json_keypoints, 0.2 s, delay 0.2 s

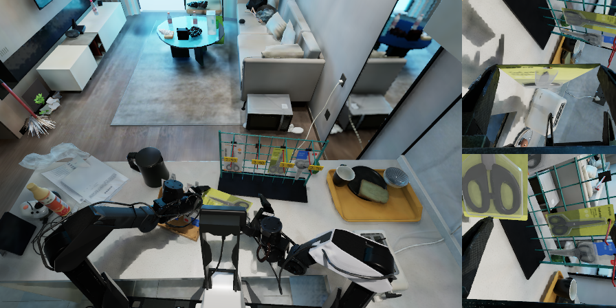R 307 -92 302, 89 25 -37, 44 -40 80, 101. L 349 94 283, 62 -54 -57, 41 -39 82, 83. Camera -43 -19 1051, 62 2 -79, 6 -100 1
{"right": {"points": [200.2, -121.9, 346.3, 280.6, -68.1, 253.0, 334.4, -115.9, 350.3]}, "left": {"points": [274.2, 158.6, 351.0, 370.3, 74.0, 325.5, 328.0, 113.6, 240.9]}}

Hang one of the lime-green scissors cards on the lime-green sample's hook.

{"right": {"points": [209.5, -89.7, 340.4, 286.0, -40.8, 241.4, 342.8, -73.3, 343.2]}, "left": {"points": [266.8, 126.7, 345.2, 359.5, 52.1, 310.6, 330.7, 66.9, 257.4]}}
